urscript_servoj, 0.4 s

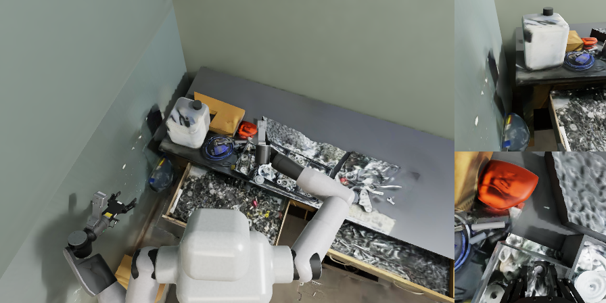R joints 67 40 -85 -91 128 25 -67, 521 -158 71, 42 -4 -91, -9 -100 0, 30. L joints 44 17 -59 -120 -14 25 -69, 268 426 159, 77 -31 -56, -39 -92 -3, 70. Camera -18 -11 1293, 40 0 -91, 0 -100 0
servoj([1.1677, 0.6959, -1.4748, -1.5931, 2.2376, 0.4341, -1.1609]) # right
rq_move(147) # right
servoj([0.7707, 0.3020, -1.0340, -2.0979, -0.2423, 0.4388, -1.1975]) # left
rq_move(0) # left

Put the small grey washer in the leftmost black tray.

servoj([1.1857, 0.7058, -1.4682, -1.6162, 2.2634, 0.4388, -1.1924]) # right
rq_move(154) # right
